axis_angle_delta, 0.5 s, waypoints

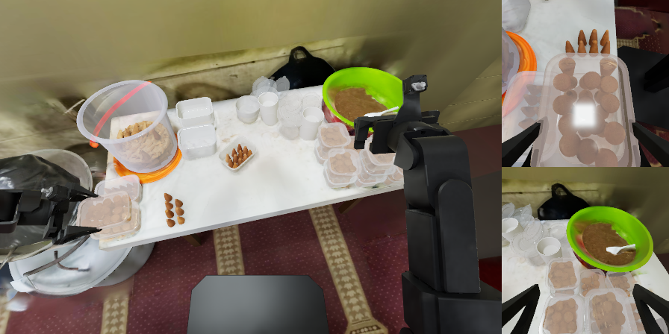R 548 -258 249, 85 -6 -52, 1 -99 12, 99. L 394 409 87, 19 -68 -71, -96 -26 -1, 79. Base. Camera 218 25 623, 50 0 -87, 0 -100 0

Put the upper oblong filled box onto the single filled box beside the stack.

right position: 0.0 0.0 0.0
left position: -0.5 -0.2 -0.7; rotation: 0.11 0.96 -0.27 0.9; gripper: 7.4
